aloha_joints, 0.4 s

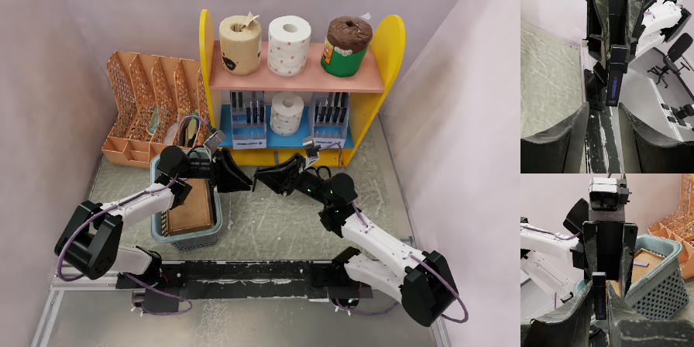R joints 34 56 28 47 -32 44, 198 -34 319, 36 89 28, 84 -17 -51, 12. L joints -31 79 39 57 66 -50, 191 2 278, -12 -99 12, -81 16 56, 30. Camera -178 -8 951, 51 -3 -86, -1 -100 3
[-0.538, 1.382, 0.683, 1.000, 1.153, -0.871, 0.34, 0.600, 0.972, 0.491, 0.818, -0.563, 0.762, 0.14]

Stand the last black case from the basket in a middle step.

[-0.428, 1.111, 0.556, 0.638, 1.008, -0.793, 0.34, 0.598, 0.977, 0.463, 0.808, -0.350, 0.592, 0.00]
